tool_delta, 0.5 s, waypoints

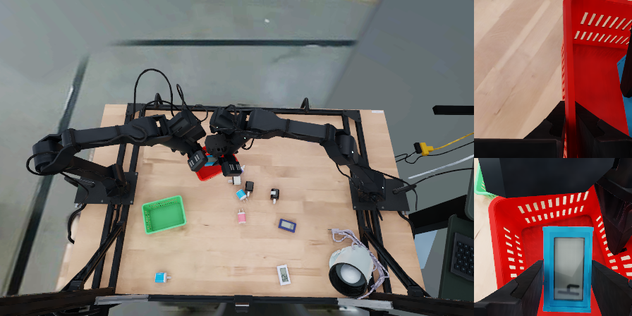R -50 867 362, -55 82 -17, -28 2 96, 32. L -92 891 400, 57 82 9, 46 -23 -86, 3. Camera 1046, 3 92 39, 100 -3 0

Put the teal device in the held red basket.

R500500506499500500468 L500500499501501500497
